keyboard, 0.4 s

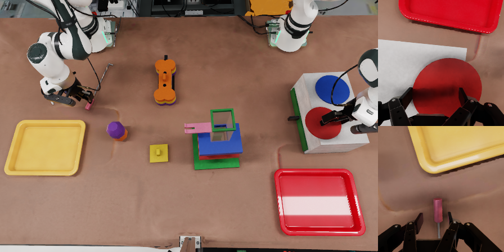R -518 973 505, 0 100 0, -97 0 25, 54. L 551 880 341, -16 99 -1, -98 -16 -12, 88. Camera 1039, -2 93 35, 100 2 0

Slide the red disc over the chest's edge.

L> r17
